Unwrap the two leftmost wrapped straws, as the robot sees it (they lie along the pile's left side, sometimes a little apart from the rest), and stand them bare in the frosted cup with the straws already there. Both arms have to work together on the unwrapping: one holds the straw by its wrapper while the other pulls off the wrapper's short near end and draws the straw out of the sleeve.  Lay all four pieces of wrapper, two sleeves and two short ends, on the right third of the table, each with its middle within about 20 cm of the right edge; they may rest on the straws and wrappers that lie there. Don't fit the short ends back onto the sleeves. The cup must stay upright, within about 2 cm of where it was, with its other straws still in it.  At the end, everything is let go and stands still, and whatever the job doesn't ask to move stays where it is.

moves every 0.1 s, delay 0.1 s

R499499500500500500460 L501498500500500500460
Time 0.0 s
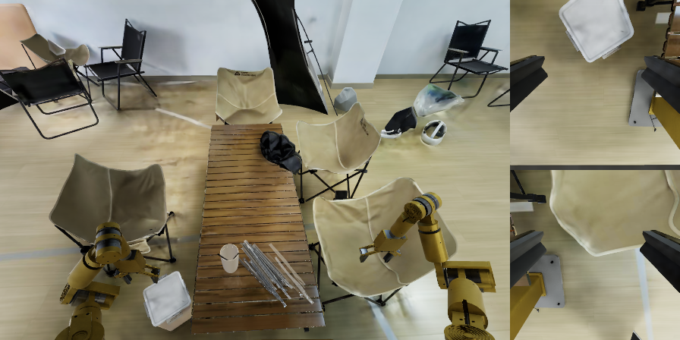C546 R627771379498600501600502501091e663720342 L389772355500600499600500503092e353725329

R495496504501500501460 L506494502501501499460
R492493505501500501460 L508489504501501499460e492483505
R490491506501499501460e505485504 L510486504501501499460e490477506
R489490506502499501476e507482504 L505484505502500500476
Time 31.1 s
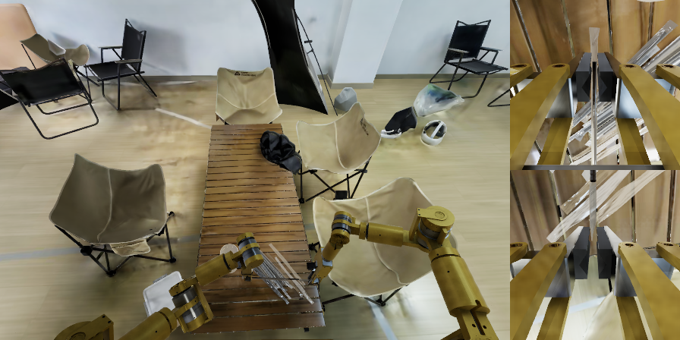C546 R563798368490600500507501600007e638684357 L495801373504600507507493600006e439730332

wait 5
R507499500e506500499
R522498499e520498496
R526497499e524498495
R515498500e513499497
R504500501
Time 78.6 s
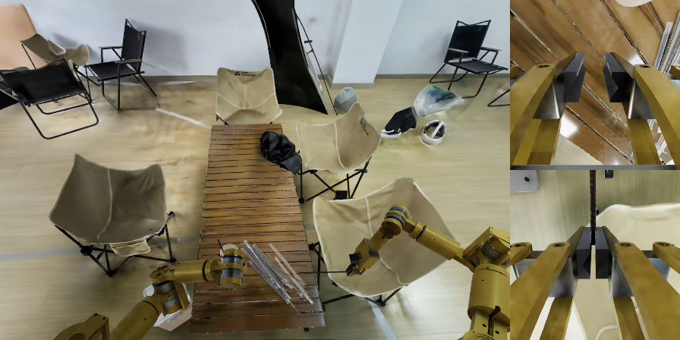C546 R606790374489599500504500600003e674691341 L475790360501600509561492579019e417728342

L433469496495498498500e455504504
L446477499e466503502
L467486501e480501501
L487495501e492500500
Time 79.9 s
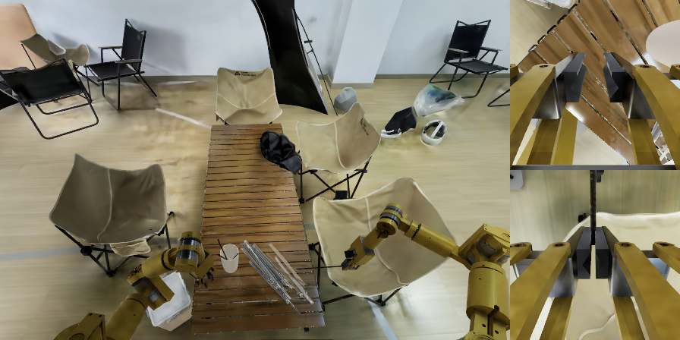C546 R598789387489598514495485599003e668688345 L452780359503600505560495580020e401729344

R438472573527480500500e463480521
R424457578531476499500e457474521
R411441575535472498500e451469519
R398425566537468496500e448463515
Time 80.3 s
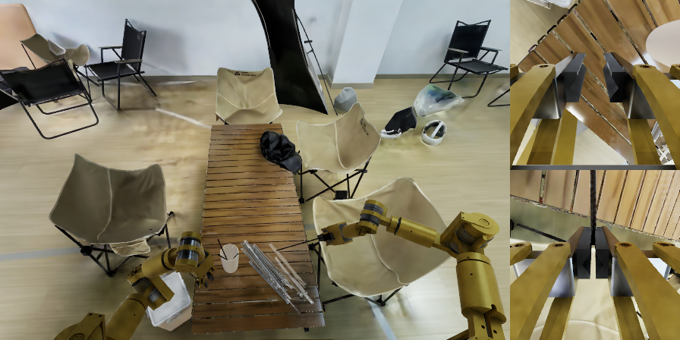C546 R568773420478583551464445575003e652679352 L452780359503600505560495580020e401729344

R388412550539465494500e444458510
R380403529541462493500e444454503
R378403503541460490500e444452495
R381409479540459487500e444451488
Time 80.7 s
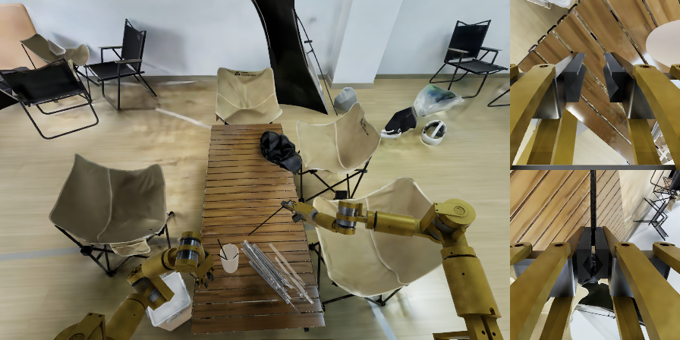C546 R520735434450549571434425505003e630662354 L452780359503600505560495580020e401729344

R389421459539460485500e447453482
R403439444537462483500e450457477
R418458436534465482500e454461473
R436474438531469481500e459466472
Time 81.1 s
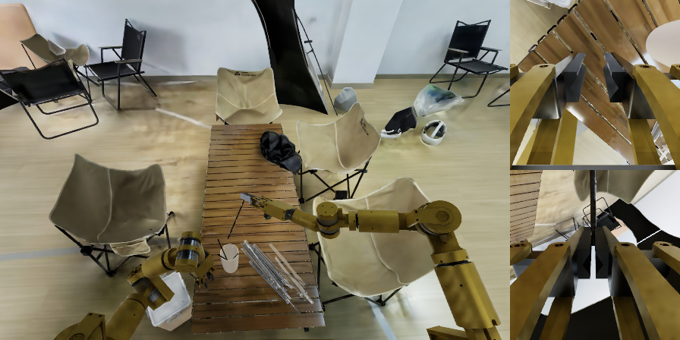C546 R479708414421529554438458433003e611645346 L452780359503600504560495580020e401729344

R453488444526474482500e466472473
R468495455521480485500e473478476
R480500468516485488500e480485481
R489501482509491493500e488491488
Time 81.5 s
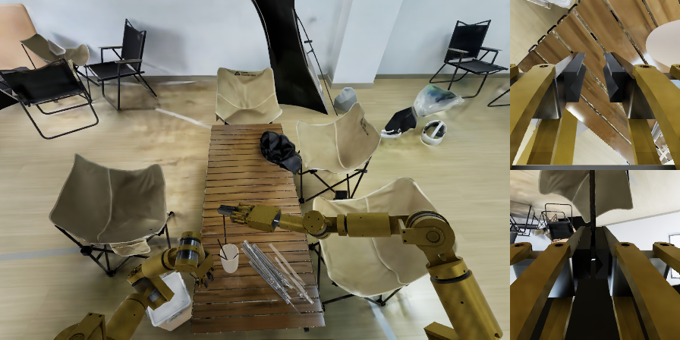C546 R464705395414533538459495409003e600636338 L452780359503600504560495580020e401729344

R496500494503497497500e495497495
hold
hold
hold
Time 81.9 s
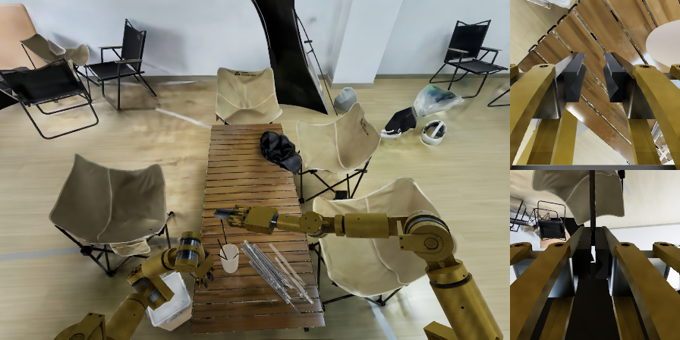C546 R463705393413535536461499408003e598635336 L452780359503600504560495580020e401729344

hold
R500507501e501507506
R499527502e502522517
R499552503499499500500e502541529
R500572501e503558536
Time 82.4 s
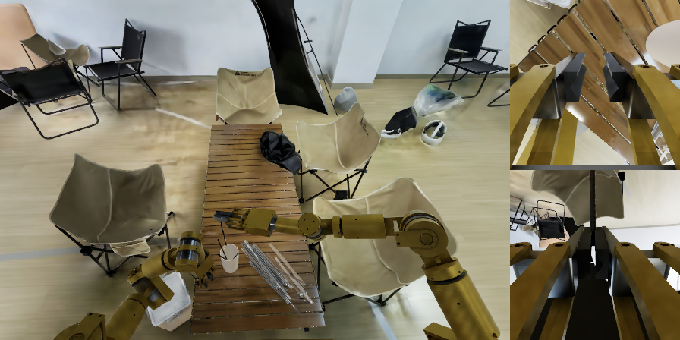C546 R462715394413534536462501407003e598644342 L452780359503600504560495580020e401729344

R502582499e505570535
R505584496e507576530
R508578494e508572521
R509563495498502501500e508560513
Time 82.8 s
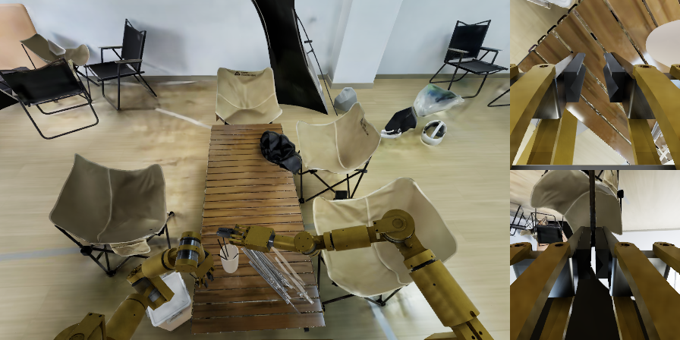C546 R463746393413534535463501407003e600668352 L452780359503600504560495580020e401729344

R506541496e505539506
R503519496e502517502
R501505499
hold
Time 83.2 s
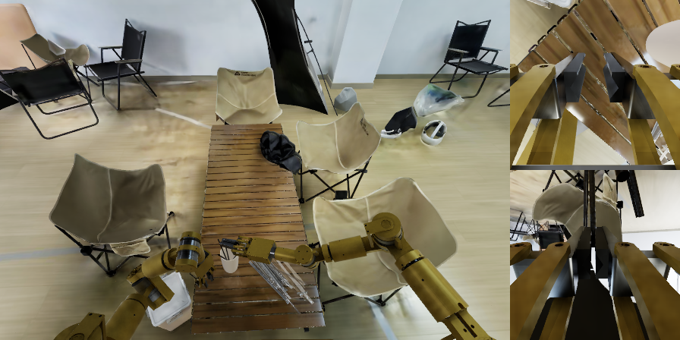C546 R465756392413534536462500408003e601680355 L452780359503600504560495580020e401729344

hold
hold
R500500500500500500533
R500500500500500500533
R500500500500500500525
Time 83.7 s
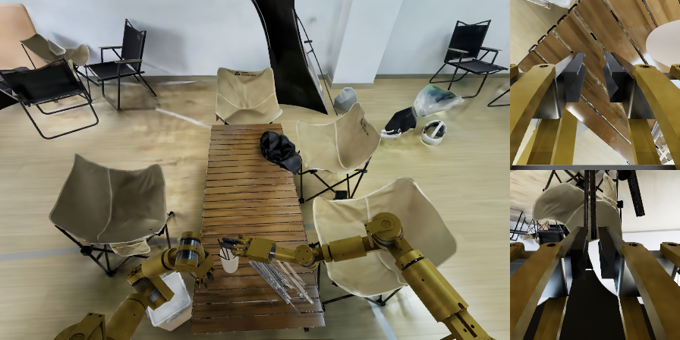C546 R465756392413534536462500408029e601680355 L452780359503600504560495580020e401729344

R500500500500500500507
hold
hold
hold
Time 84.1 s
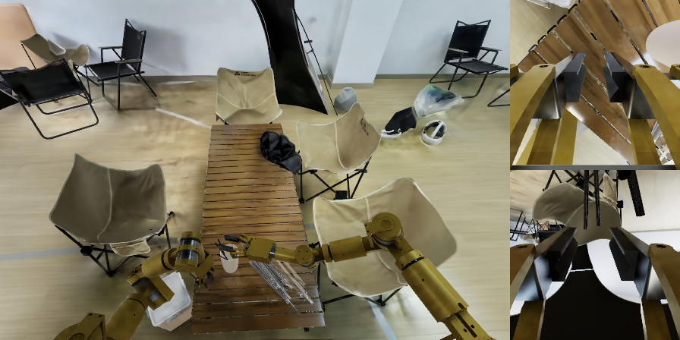C546 R465756392413534536462500408034e601680355 L452780359503600504560495580020e401729344

R500496500
R500492500
R500488500
R500487500
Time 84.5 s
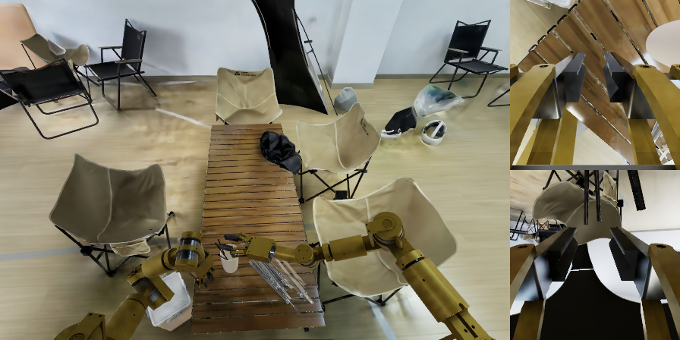C546 R465754392413534536461499408034e601678355 L452780359503600504560495580020e401729344

R500488500
R500489500
R500493501
R500498501
